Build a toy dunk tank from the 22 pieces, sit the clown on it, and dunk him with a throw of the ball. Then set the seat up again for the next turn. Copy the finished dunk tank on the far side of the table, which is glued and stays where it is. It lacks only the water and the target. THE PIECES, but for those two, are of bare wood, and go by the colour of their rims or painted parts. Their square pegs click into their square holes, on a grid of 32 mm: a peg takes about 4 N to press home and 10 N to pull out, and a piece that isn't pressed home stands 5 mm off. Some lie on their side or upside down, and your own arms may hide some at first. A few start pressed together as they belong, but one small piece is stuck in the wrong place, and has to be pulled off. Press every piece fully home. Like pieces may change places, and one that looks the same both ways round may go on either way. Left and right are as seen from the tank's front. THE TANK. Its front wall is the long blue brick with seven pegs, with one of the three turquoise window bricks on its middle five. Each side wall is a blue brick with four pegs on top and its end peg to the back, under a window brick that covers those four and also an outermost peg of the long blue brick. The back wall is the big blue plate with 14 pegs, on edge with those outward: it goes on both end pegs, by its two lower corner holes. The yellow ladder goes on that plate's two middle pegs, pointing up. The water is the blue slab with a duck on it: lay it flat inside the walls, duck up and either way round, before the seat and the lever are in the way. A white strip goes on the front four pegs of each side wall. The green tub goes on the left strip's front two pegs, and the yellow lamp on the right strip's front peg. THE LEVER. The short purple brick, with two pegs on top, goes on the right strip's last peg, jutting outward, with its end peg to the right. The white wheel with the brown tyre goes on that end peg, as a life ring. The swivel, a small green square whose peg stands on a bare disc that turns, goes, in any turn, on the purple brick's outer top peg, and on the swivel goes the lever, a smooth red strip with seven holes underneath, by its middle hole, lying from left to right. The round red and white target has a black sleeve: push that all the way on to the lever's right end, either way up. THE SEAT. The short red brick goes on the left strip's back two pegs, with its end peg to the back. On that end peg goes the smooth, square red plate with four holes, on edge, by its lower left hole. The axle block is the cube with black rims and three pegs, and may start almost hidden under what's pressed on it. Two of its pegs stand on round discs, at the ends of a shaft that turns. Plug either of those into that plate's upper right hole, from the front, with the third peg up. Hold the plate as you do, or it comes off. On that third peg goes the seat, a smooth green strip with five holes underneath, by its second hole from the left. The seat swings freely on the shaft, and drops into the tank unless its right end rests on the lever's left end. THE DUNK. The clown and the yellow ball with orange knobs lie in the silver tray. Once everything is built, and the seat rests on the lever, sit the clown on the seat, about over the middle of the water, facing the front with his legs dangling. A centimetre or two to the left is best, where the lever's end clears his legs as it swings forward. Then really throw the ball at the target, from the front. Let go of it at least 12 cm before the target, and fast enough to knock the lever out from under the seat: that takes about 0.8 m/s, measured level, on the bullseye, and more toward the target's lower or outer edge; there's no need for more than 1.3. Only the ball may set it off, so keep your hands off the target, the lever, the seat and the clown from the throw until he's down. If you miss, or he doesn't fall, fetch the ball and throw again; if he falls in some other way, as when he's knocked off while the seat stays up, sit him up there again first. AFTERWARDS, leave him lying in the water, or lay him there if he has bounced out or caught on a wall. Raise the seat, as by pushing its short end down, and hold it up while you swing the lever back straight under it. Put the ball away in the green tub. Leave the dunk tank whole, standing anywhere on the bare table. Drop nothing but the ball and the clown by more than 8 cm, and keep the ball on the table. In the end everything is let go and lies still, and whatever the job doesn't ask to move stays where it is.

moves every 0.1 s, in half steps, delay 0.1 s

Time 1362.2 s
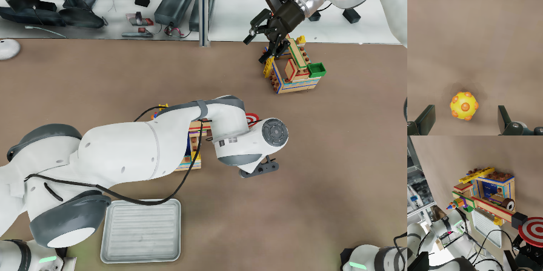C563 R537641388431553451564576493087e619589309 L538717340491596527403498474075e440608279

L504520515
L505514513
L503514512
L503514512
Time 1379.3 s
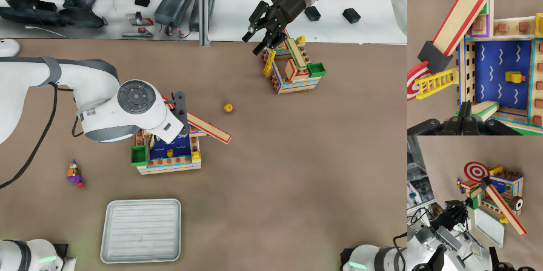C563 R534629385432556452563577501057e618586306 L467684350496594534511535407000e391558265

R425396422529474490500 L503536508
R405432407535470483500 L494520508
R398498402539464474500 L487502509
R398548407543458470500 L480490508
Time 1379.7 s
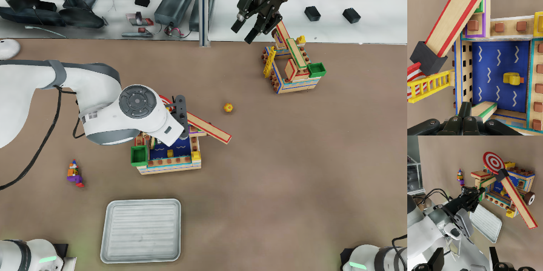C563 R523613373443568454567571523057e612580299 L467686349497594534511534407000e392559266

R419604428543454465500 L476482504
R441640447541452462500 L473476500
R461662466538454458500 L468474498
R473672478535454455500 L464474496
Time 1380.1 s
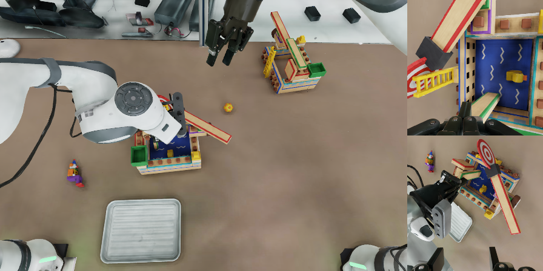C563 R510626360471588463570546554057e601578292 L465685350497594535513535407000e390558265

R475674483532456453500 L462476495
R472676484529458454500 L461478494
R471666486523462458500 L458482495
R473656487519468460500 L453484495
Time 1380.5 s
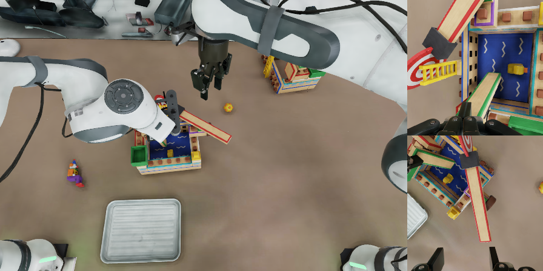C563 R507650356503597477563516576057e591583289 L461681350497594535513535407000e386557263

R479634492512476470500 L451486496
R486612498510484480500 L449488495
R493582505504490491500 L447492495
R501560507 L447496495
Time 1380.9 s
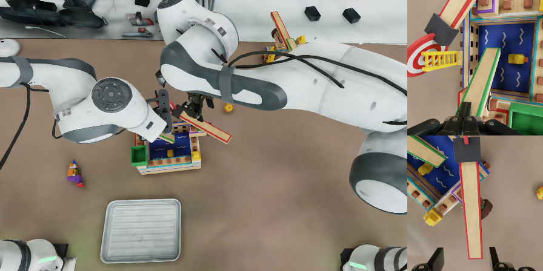C563 R504670353521597486555500584057e582590288 L456680349497594535514535407000e382555260

R505538504 L446504496
R505524503 L448508497
R503516499 L454514498
R501512498 L456516499
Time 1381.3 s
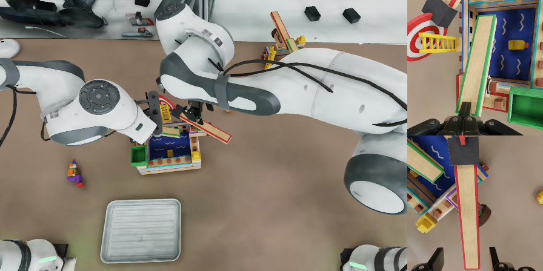C563 R504675353522597487554499584057e581591288 L448681348495594534514535407000e379555258

R501512498 L462518500
R501512498 L466520501
R501510498 L471520501
R501510498 L474520503
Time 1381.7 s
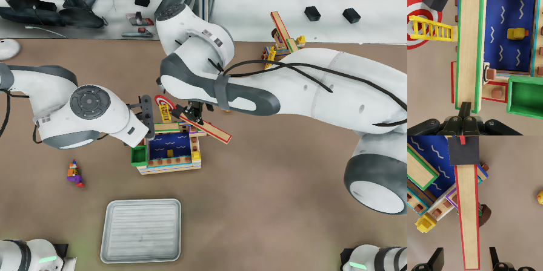C563 R505675353522597487553499585057e581591288 L443684347495594534513534407000e378554258

R501510498 L482512505
R501510498 L488506506
R501510498 L494500508
R501508498 L496498509
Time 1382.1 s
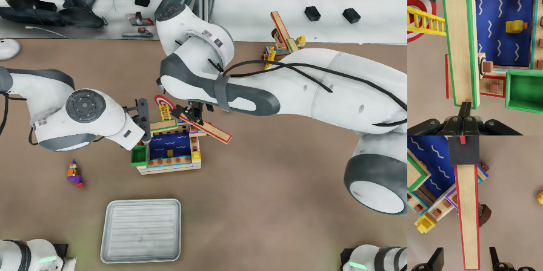C563 R505675353522597487553499585057e581591288 L441687346496594534512534407000e377554258

R500506500 L497498510
L497498510
L497498510
L497498510
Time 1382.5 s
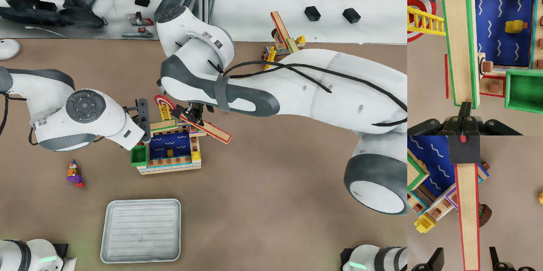C563 R505676353522597487553499585057e581591288 L441687346496594534512534407000e377554258

L497498510
L498498508
L499498506
L503498504
L504498502
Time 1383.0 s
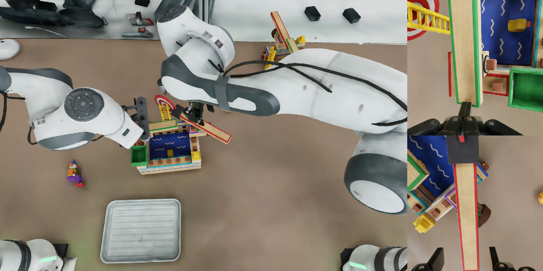C563 R505676353522597487553499585057e581591288 L440686347496594534513534407000e377554259

L504498500
L504498500
L504498500
L504498500
L504498502
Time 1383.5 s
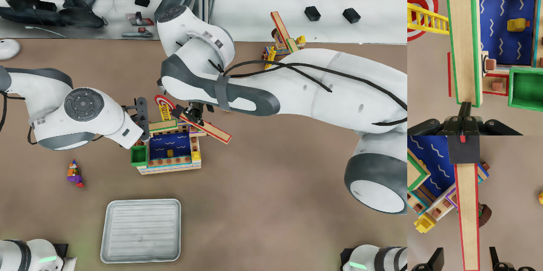C563 R505676353522597487553500585057e581591288 L440686347496594534511534407000e377554259

hold
hold
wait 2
R503522499
R505540498
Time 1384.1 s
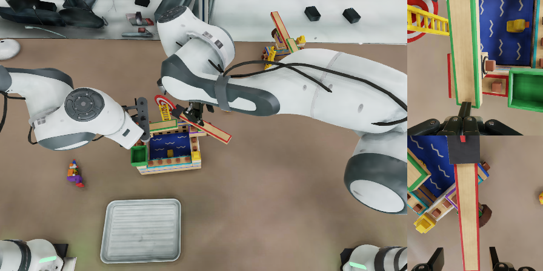C563 R505677353522597487553500585057e581591288 L441686347496594534511534407000e377554259

R509542495
R512546493
R516540490
R516532490
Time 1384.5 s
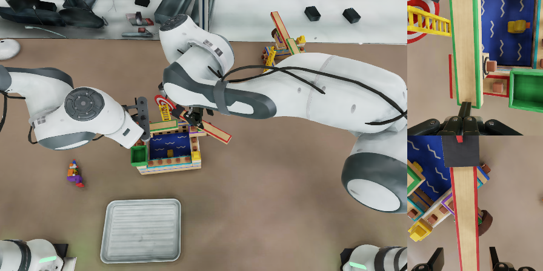C563 R505683354522597487553500585057e580592289 L441686348496594534511534407000e377554259

R516526490
R514518489
R514516489
R514514489
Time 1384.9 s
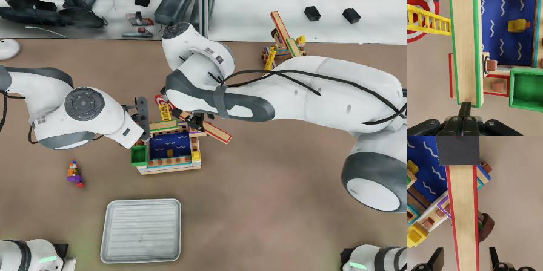C563 R506687353522597486553500585057e581592289 L441686348496594534511534407000e377554259

R516514490
R516514490
R515510492
R515504492
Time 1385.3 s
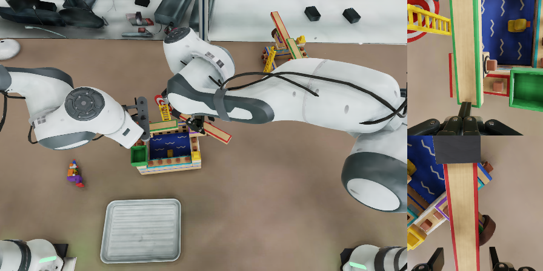C563 R506690353522597486553500585057e581592289 L440686348496594534511534407000e377554259

R512498493
R512496493
R512496493
R512496493
R512496493
R512496493
R512496493
R512494493
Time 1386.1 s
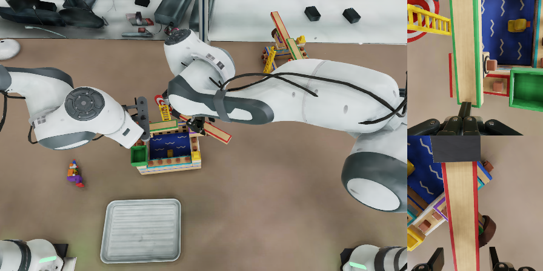C563 R506691353522597486553500585057e581592289 L440686348496594534511534407000e377554259

R510492494
R507490495
R506492496
R505494498
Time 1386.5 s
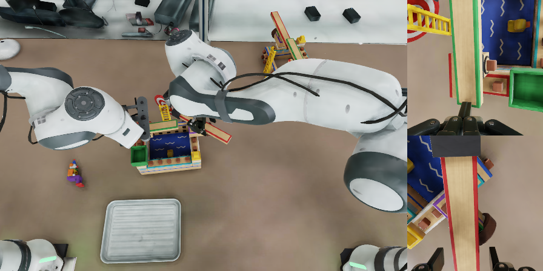C563 R507691352522597486553500585057e581591289 L440686347496594534511534407000e377554259

R504494497
R504496497
R503494499
R503494499
R503494499
R503494499
R503494499
R503494499
R504496497
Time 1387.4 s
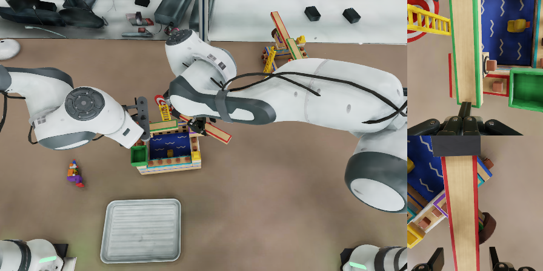C563 R507691352522597486553500585057e581591288 L440686347496594534511534407000e377554259

R504498497
hold
hold
hold
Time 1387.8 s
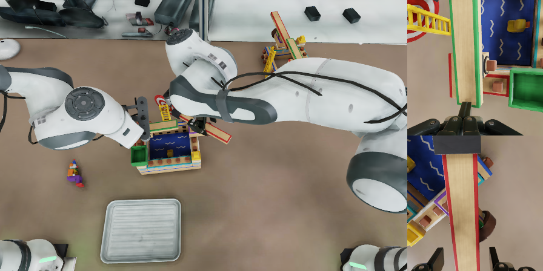C563 R508690352522597486553500585057e582590288 L440686347496594534511534407000e377554259

hold
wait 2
R499500502500502500460
R499500502500502500460
R499500502500502500460
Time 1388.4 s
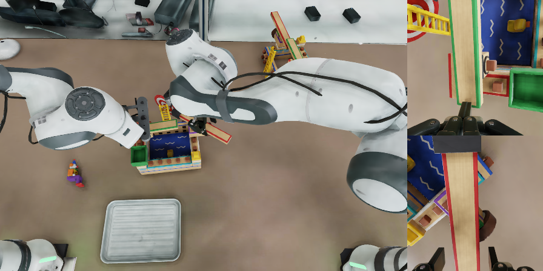C563 R508690352522597486553500585047e582590288 L440686347496594534511534407000e377554259

R499500502500502500460
R499500502500502500469
R499500502500502500469
R499500502500500500469
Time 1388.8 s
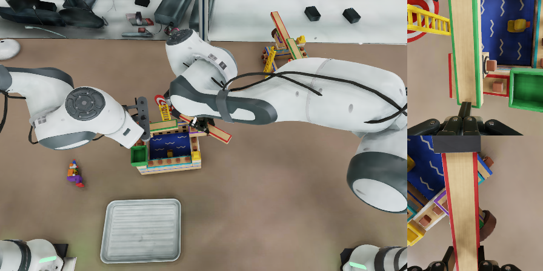C563 R508690352522597486553500585031e582590288 L441686348496594534511534407000e377554259

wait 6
R499500502500502500490
R500500500500506500490
R498500499500512500490
R496500498500518500490
R495500496500524500490
R494502495499530502490
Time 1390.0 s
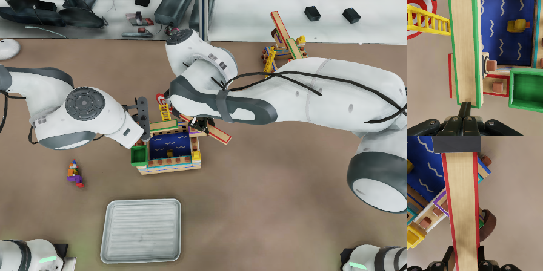C563 R507690351522597486557499582031e582590288 L441686347496594534511534407000e377554259

R493502492499536502490
R491500491499542502490
R489500490499548502490
R486500491499550502490
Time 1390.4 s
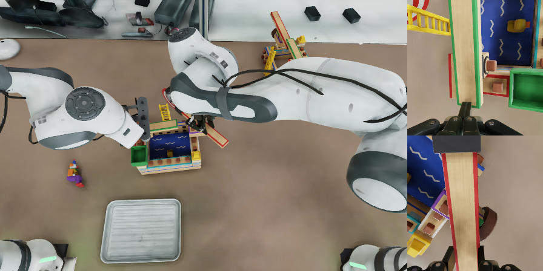C563 R507690350519597482571499570031e582590288 L441686347496594534511534407000e377554259

R486502491499554502490
R485502490499558502490
R482502491501562503490
R479502492501564503490
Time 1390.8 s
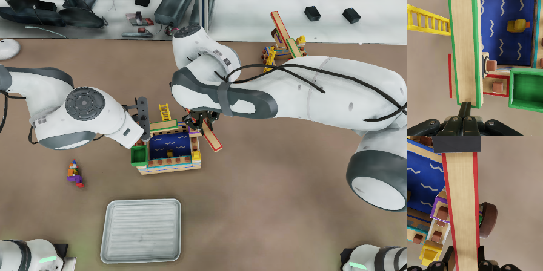C563 R505690349514596477588499547031e582590289 L441686347496594534511534407000e377554259

R478502494501568503490
R476502495501570503490
R475502497503572504490
R474502499503572504490
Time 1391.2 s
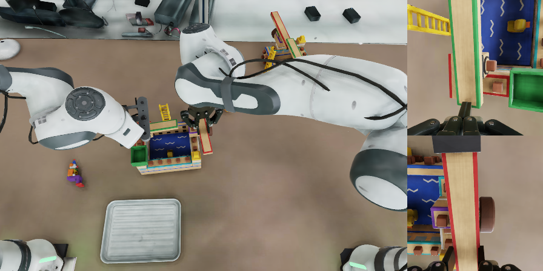C563 R502690348505596474599499514031e583588288 L441686347496594534511534407000e377554259

R474502499503572504490
R474502499503572504490
R473502500504574502490
R474502503504574502490
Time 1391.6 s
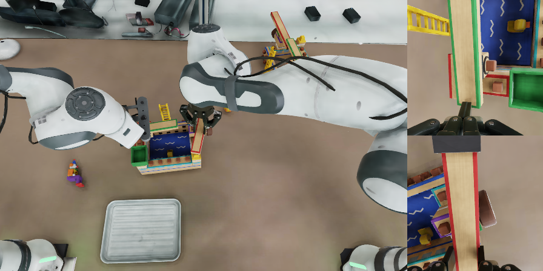C563 R499690349495597474597499476031e584586286 L441686347496594534511534407000e377554259

R473502505503572504490
R474502508503572504490
R476502508503570504490
R478500509501568503490
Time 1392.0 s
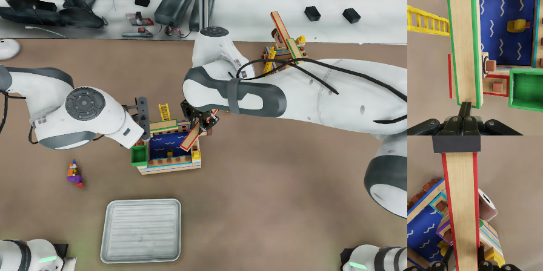C563 R496690350487597479581498442031e585583283 L441686347496594534511534407000e377554259

R480500510503566504490
R479500512503562504490
R481500511503560504490
R483500512502556505490
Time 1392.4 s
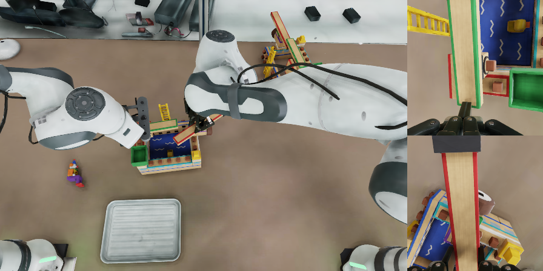C563 R494690352481597485557498418031e585581281 L441686347496594534511534407000e377554259

R484500510502552505490
R486500511503548504490
R487500509503542504490
R487500509503538504490
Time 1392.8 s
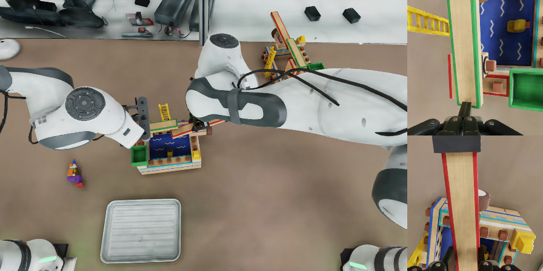C563 R493690354478597491533499406031e584580278 L441686347496594534511534407000e377554259

R488500507503532504490
R488500506503528504490
R489500504503522504490
R489500504500516504490e499498497
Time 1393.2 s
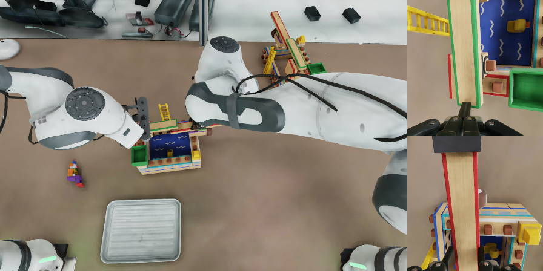C563 R493690355477597495517499401031e584579277 L441686347496594534511534407000e377554259

R490500502500510504490e500500500
R491500500500504504490
R489500499
R489500499
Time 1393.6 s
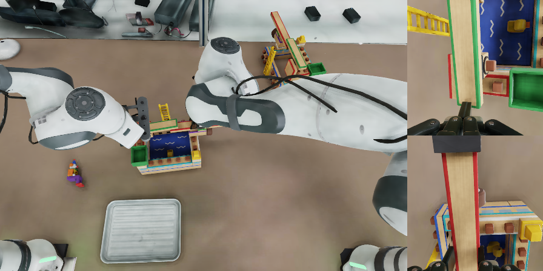C563 R493690356477597496512499401031e584579276 L441686347496594534511534407000e377554259

R489500499
R489500499
R489500499
R491500500
R492500498
R493500497
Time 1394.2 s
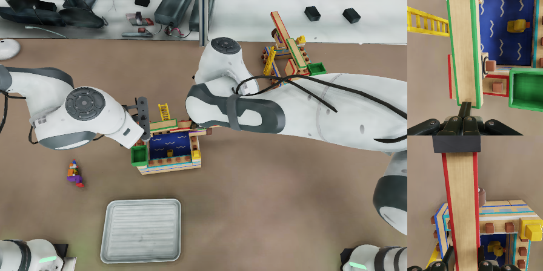C563 R492690356476597497512500401031e584579277 L441686347496594534511534407000e377554259

R493502497
R493502497
R493502497
R493502497 L500498500
R493502497 L500494500
R493502497 L500490500
R493502497 L500488500
R493502497 L500484500
R493502497 L500480500
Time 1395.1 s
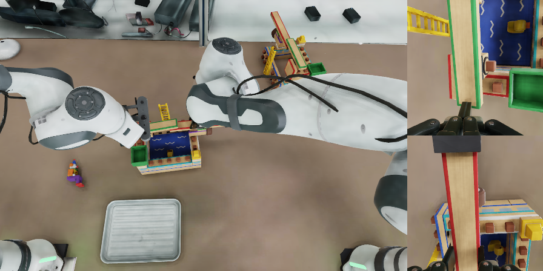C563 R492690356475597497511500401031e584579277 L441686347496594534512534407000e377554259

R493502497502500501527 L498460499
R493502497502500501527 L496438498
R493502497500500500527 L521428501497502496500
R496502494498498499518 L547424503495504493500
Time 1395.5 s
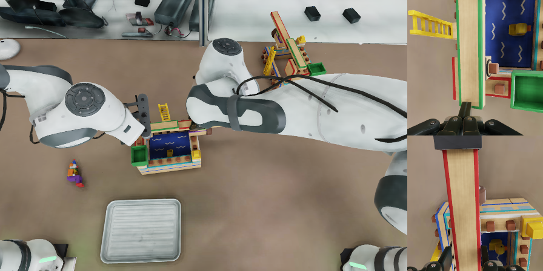C563 R492690356474597498511501401045e584579276 L442683348496594533513533407000e377554258

R510478498499500497506 L580442505489504486500
R517454502 L601462507483506481500
R534414503501492498500 L612484512477506478540
R552382503501484498500 L617502521476508477540
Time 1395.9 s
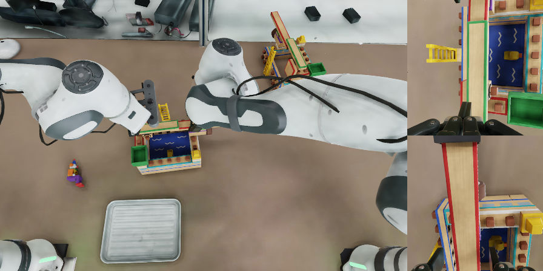C563 R491688356473596499511502401057e585578276 L454675349507596527515525404000e377554258

R594392503507462499500 L618512528475508479540
R632414503513442502500 L618516532476508480540
R654452503517430502460 L614516530479506483534
R659478497517424502460 L611512527481506484523
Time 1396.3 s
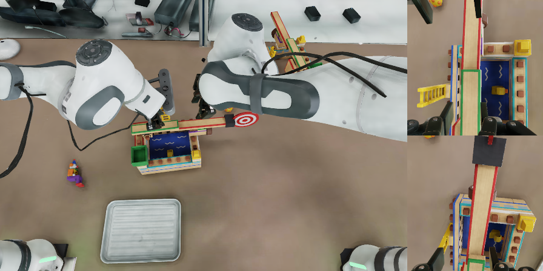C563 R499673360469595499529509405056e593571274 L470676351521597513515510402041e386557264

R645492490518422504460 L601512522484506488511
R630494487521422508461 L588512520487506489500
R621494489522424510476 L558518517492504494500
R616494489523424511486 L536522513495504497500
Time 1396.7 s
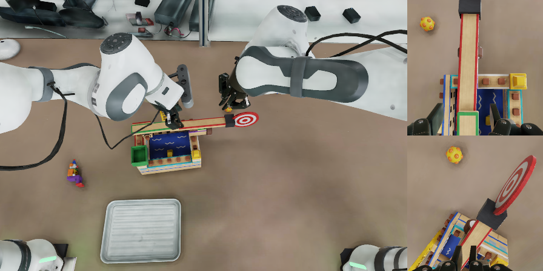C563 R520672362467594498563520425007e605564272 L485679353529596506514502401058e396561270

R615492491523424511500 L517514510
R614492493525426512500 L507504508
R616494494525426512500 L504494506
R619496493525426512500 L503492504
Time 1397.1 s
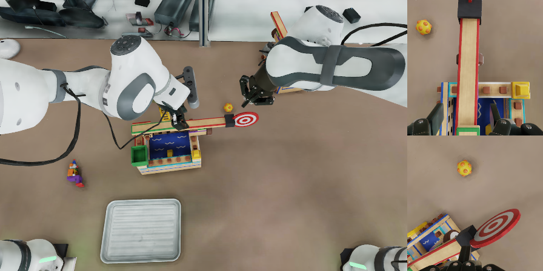C563 R537672364463593497585533458000e613560270 L488682354529596504514500401058e399563273

R621508494528426511500 L504492502
R623520493527426513500 L504492502
R590552488518442509500 L504492502
R557580483510460507500 L503492504
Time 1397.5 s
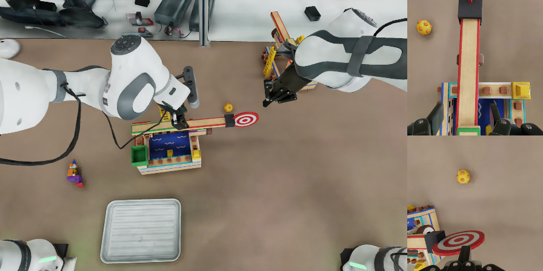C563 R556676366459591498591541497000e618559269 L488682355529596504514500401058e399563273

R513588482503476504500 L501492503
R487592489502486501500 L499496502
R475576497500492500500 L500498500
R473558500
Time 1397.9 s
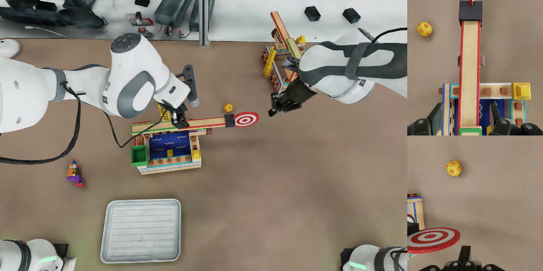C563 R560686364457590496590544509000e617560272 L488681355530595504513500401058e399563273

R480532504
R486512506
R489500510
R490496511
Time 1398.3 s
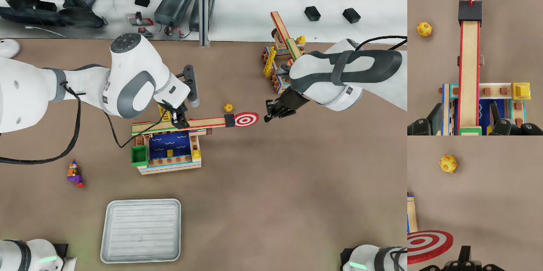C563 R558694362457590496590543510000e614562275 L488681355530595504513500401058e399563273

R491498509
R491498509
R492498507
R492498507
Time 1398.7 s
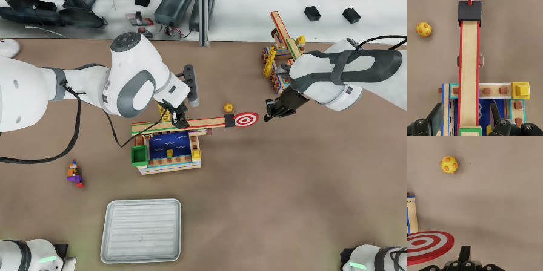C563 R558693363457590496590543510000e614562275 L488681355529595503513500401058e399563273

R492498507
R492498507
R492498507
R493500505
R494502504
R497504501
R499504502
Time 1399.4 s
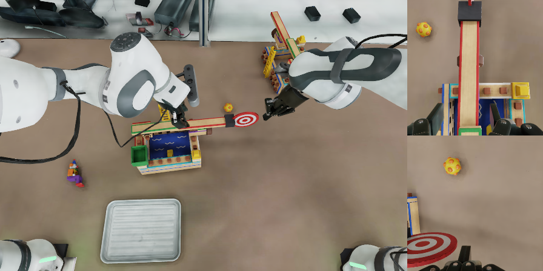C563 R557693364457590496589544511000e614562276 L488681355529595503513500401058e399563273

hold
hold
hold
hold
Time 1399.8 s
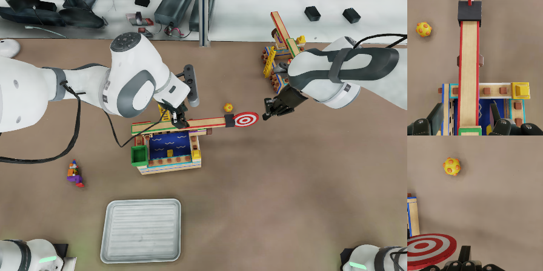C563 R557693364457590496589543511000e613563276 L488681355529596503513500401058e399563273

R497500496 L508516502
R494500495498502499500 L514530502500502500500
R493500497 L516534503
R493500497 L517536506
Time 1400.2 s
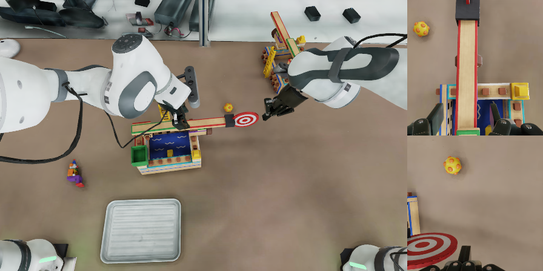C563 R557693364457590495589544511000e613563276 L489683354529596502512499401058e400564274

R495500497 L515532510
R496500498501506498500 L514528511
R496500500501506498500 L513522511
R497500501501506498500 L509516509
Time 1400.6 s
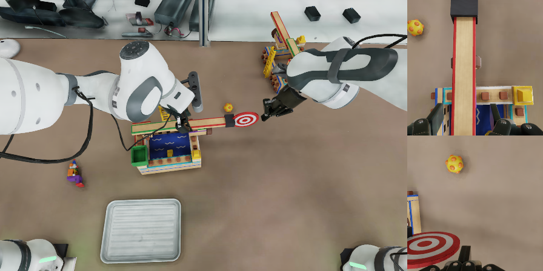C563 R555693363456590495589544512000e613563276 L491688354529596502511498401058e403566276

R499500502501506498500 L507514508
R501500503501506498500 L507514508
R501500503501506498500 L507514508
R501500503501506498500 L507512508
